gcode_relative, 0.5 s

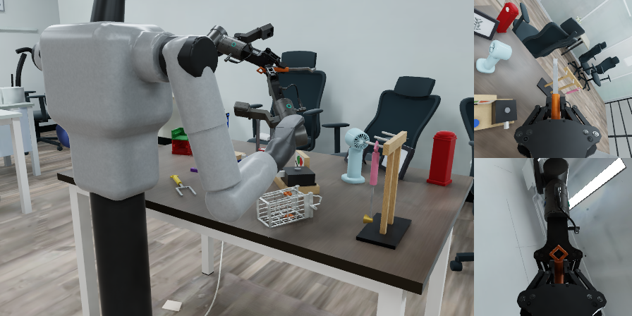R 471 -131 359, 46 59 66, -62 -32 72, 14. L 498 -168 366, 10 -94 -33, -62 -32 72, 14. Camera -606 -781 417, 79 56 -26, 58 -81 0

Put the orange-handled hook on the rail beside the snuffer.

T1 G91 G1 X0.0 Y0.0 Z0.0 A0.2 B-0.1 C0.0 S0.0
T2 G91 G1 X-0.3 Y-0.2 Z0.3 A0.0 B0.0 C0.0 S32.3
